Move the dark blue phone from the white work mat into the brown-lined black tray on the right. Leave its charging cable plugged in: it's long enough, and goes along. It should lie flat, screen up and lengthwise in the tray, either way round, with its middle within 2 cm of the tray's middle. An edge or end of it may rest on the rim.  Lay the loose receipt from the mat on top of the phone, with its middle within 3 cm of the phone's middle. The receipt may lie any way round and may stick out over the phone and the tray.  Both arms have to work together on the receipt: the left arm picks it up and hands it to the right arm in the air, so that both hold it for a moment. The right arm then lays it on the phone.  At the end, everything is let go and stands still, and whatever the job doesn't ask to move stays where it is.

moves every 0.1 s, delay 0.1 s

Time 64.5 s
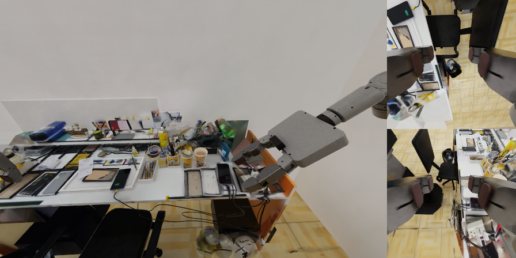C530 R544591336428570499499500600101e670506271 L346590313502600501487501401102e326508241 E500530

B519494498
B519494498
B519494498
B519493498
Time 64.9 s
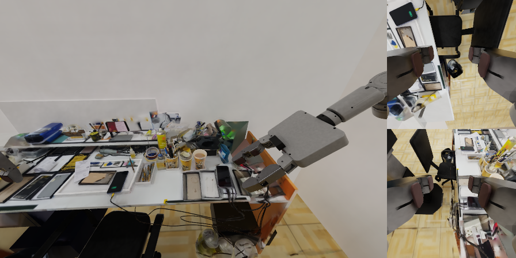C530 R541593332428570500500500600101e667508266 L344592311502600501486501401102e322511239 E500530

B519493499
B519493498
B520494498
B520494498
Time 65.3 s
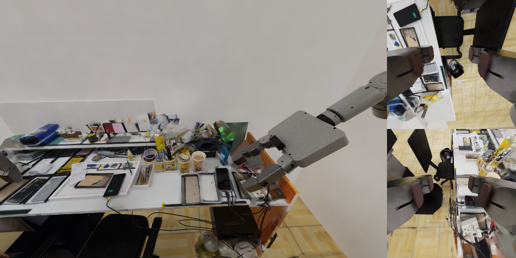C529 R542594334428570499499500600101e668509269 L345593312502600501487501401102e324511240 E500530

B520494498
B520494499
B519494499
B519494498
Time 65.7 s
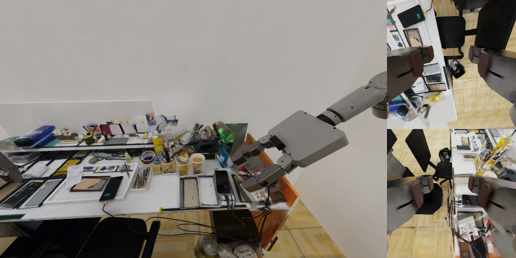C529 R543591337428570500501500600101e668506269 L345590318502600501485501401102e323508246 E500530

B519494498
B514495499
B510496499
B505497499
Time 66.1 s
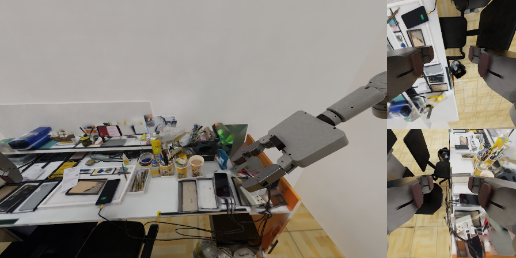C529 R543589333428570499499500600101e669504267 L346587310502600501487501401102e325506238 E500530

hold
hold
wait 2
L501501503500501501500e502498503
L502504511500505502500e503496509
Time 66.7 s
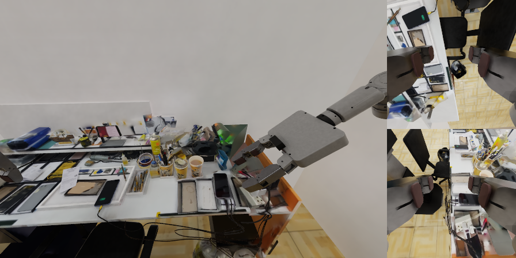C529 R542591336428570499499500600101e668506270 L345589312502600501487501401102e325508242 E500530

L503509520500511503500e505496517
L506515528500516504500e507495525
L510521534499520504500e508496531
L515528539498524504500e510498539
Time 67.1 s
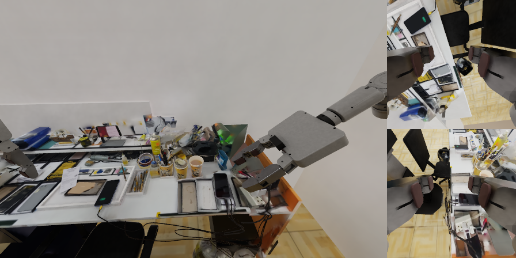C529 R542591336428570499499500600101e668506270 L348595324497600502464501407102e327507251 E500530

L522534542498527504500e511502544
L529540542498529503500e512506547
L537547540497531502500e512511549
L544551535497532500500e513517549
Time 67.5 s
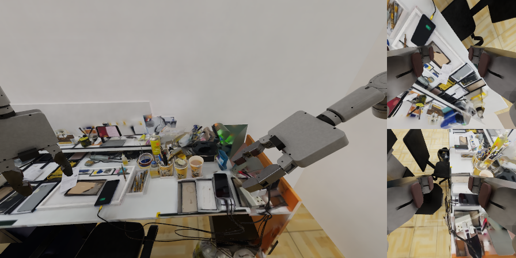C529 R542591336428570499499500600101e668506270 L360611344493600503427497431102e332509270 E500530

L548552528497531498500e512520545
L550552521496529497500e511523542
L549548513496526496500e511524538
L543541506497521496500e508523529
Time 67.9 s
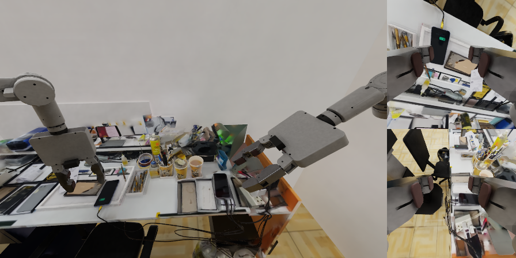C529 R542591335428570499499500600101e668506270 L381632354498600501405499470102e337517287 E500530

L533529503498516497500e505517520
L520518500499509498500e503510511
L508507500500503499500e500504504
hold
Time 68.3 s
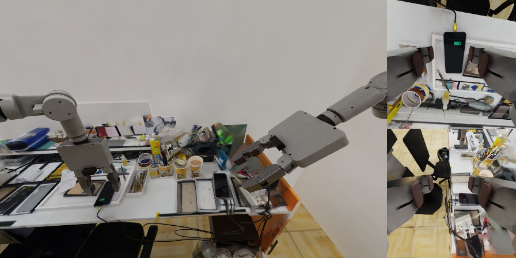C529 R542591336428570499499500600101e668506270 L390641355501600499401501485102e339522294 E500530

hold
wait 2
L497505500500500500487
L495511500500500500487
L495513500
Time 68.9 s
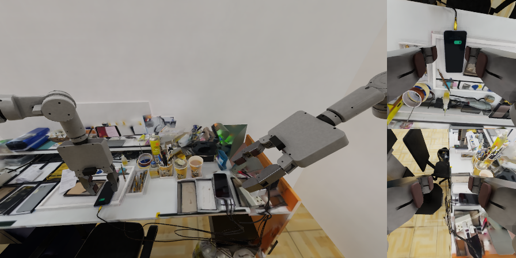C529 R542591336428570499499500600101e668506270 L389642356502600500401501485089e338524294 E500530

L494513500
L494513500
L495512500499501500500
L497512500e495514503
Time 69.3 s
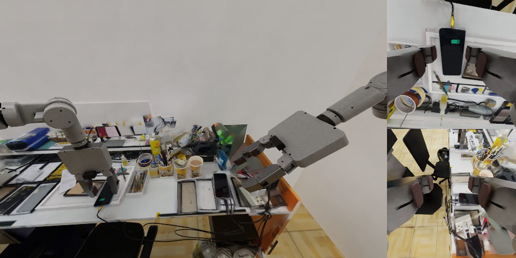C529 R542591336428570499499500600101e668506270 L387648356501600499401501486089e336527294 E500530

L499512500e495515503
L501508499
L500504499
L500503499
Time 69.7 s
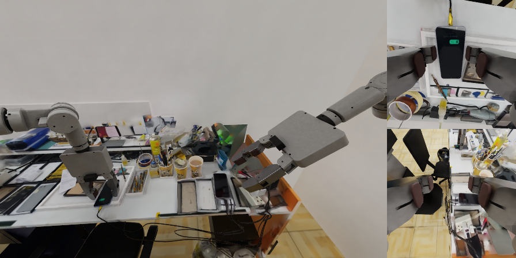C529 R542591336428570499499500600101e668506270 L386651356501600499401501486089e335530295 E500530

L500502500
hold
L500500500500500500467
L500500500500500500467
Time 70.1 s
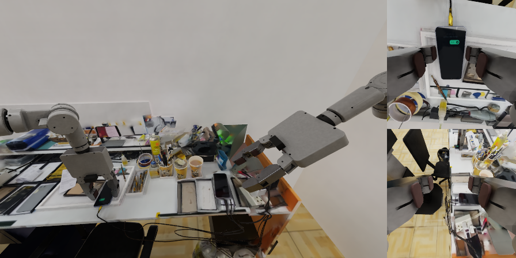C529 R542591336428570499499500600101e668506270 L386652356501600499401501486073e335530295 E500530

L500500500500500500491
L500500500500500500511
hold
L500500500500500500505
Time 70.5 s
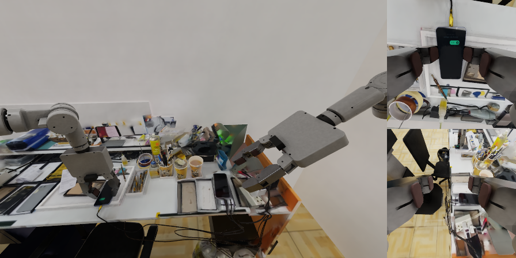C529 R542591336428570499499500600101e668506270 L386651356501600499401501486055e335530295 E500530

hold
hold
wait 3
L500493500
L500488499
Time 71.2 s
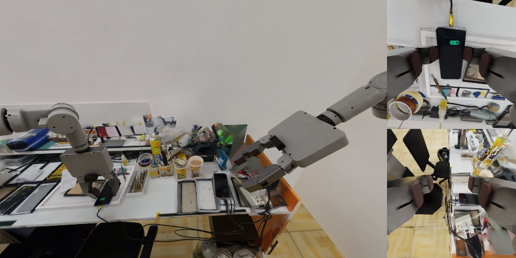C529 R542591336428570499499500600101e668506270 L386651356502600499401501486056e335530295 E500530

L500486499e497501497
L500485500e497502498
L501486499
L501486499
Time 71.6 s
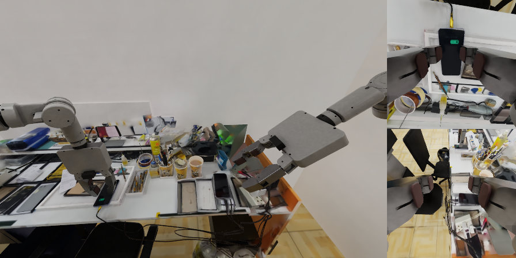C529 R542591336428570499499500600101e668506270 L386645355501600499401501486056e335530294 E500530

L500500500
L500500500
L500496499
L500498501
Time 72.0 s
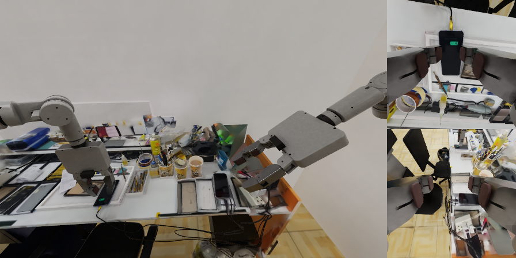C529 R542591336428570499499500600101e668506270 L386644355501600499401501486056e335530294 E500530

hold
hold
L500500500500500500531
L500501500500501500531
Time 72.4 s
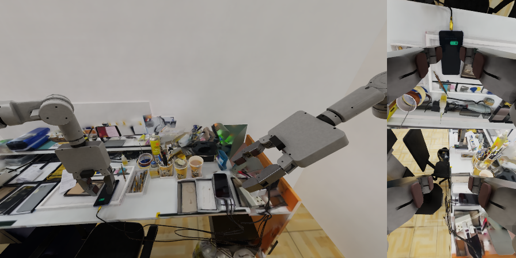C529 R542591336428570499499500600101e668506270 L386644355501600499401501486076e335530294 E500530

L500504500500501500510
L500507500
L500507500
L500504500e496509501
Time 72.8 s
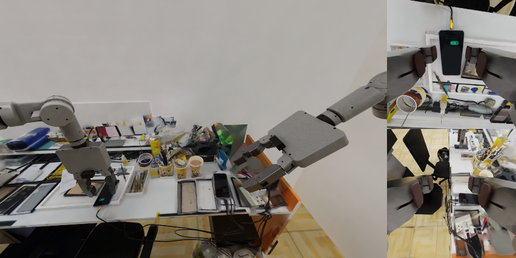C529 R542591336428570499499500600101e668506270 L387645355502600499401501487086e334531294 E500530

L500504500e496510501
L500505499
L500505499
L500505500
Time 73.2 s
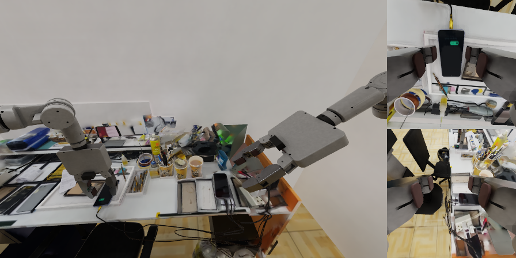C529 R542591336428570499499500600101e668506270 L386647355501600499401501487086e334533295 E500530

L500504500
L500503500
L500503500e497509501
L500503500e497510501
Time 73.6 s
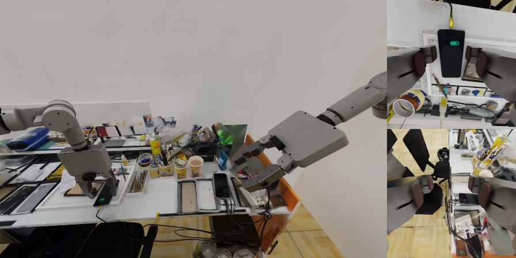C529 R542591336428570499499500600101e668506270 L386649355501600499401501487086e333534295 E500530

L501503499
L500502500
L500502500
L500503500
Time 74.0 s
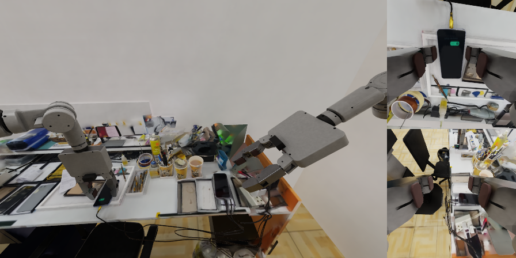C529 R542591336428570499499500600101e668506270 L386650355502600499401501487086e333537295 E500530

L500503500
L500502500e497509501
L500502500e497510501
L501503500
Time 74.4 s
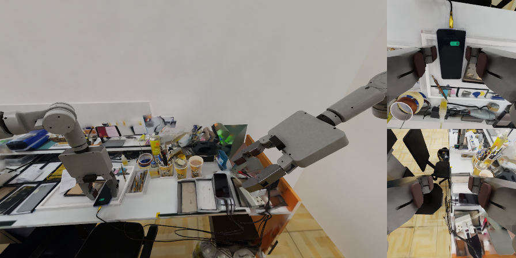C529 R542591336428570499499500600101e668506270 L387651355502600499401501487086e333538296 E500530

L500503500
L500503500
L500502500
hold
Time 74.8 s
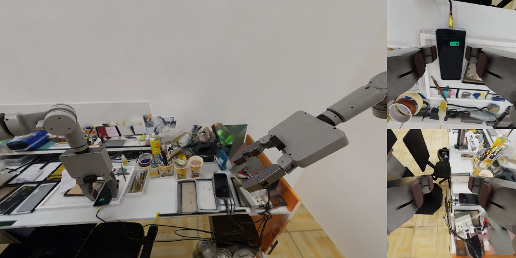C529 R542591336428570499499500600101e668506270 L386652355501600499401501487086e332540296 E500530

Le498507500
Le498507500
hold
hold
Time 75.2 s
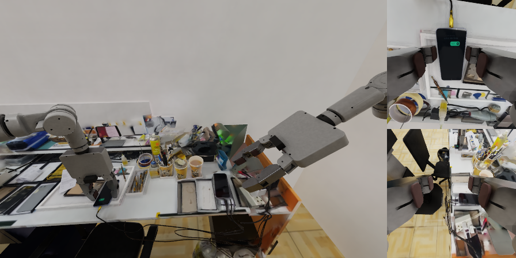C529 R542591336428570499499500600101e668506270 L386652355501600499401501487086e332541296 E500530

hold
hold
hold
hold
